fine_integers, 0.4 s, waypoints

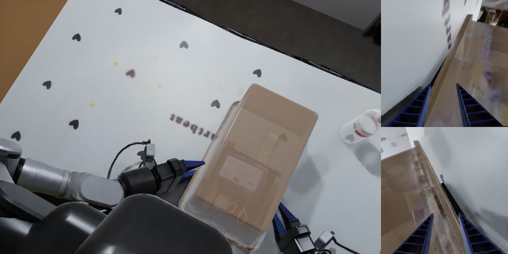R 281 -233 45, 67 62 -40, -47 -6 -88, 46. L 285 11 41, 69 -57 -44, 47 -9 88, 46. Camera 149 -32 1105, 21 11 -97, 45 -89 0
28065,-23283,4514,-17027,10524,-3504,4597,28498,1062,4053,17368,10798,4078,4636

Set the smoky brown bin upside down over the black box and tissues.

28128,-24242,3263,-17634,10993,-2892,4542,28563,1875,3054,17918,11160,3398,4538
